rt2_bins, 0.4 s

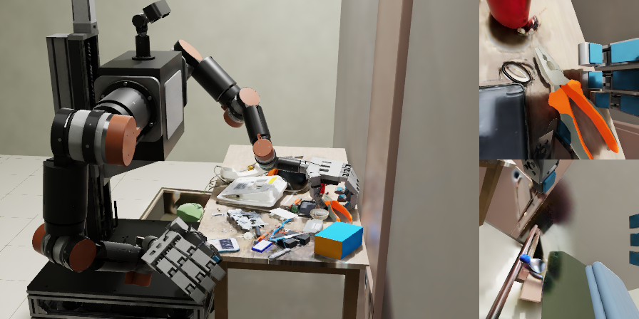R 278 -479 112, 75 1 -66, -2 100 -1, 141, tips -101 -35 149, -163 -200 128, -135 -219 124, -106 -237 123. L 618 144 20, 8 16 -98, 95 29 12, 28, tips -102 62 138, -106 126 140, -64 116 124, -31 118 106. Camera 477 -1714 864, -10 93 -34, 99 10 0

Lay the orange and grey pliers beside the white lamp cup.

0 128 128 128 128 128 128 2 128 128 128 128 128 128 128 128 128 128 128 128 128 128 129 128 128 130 168 128 128 128 128 127 128 120 143 137 117 150 146
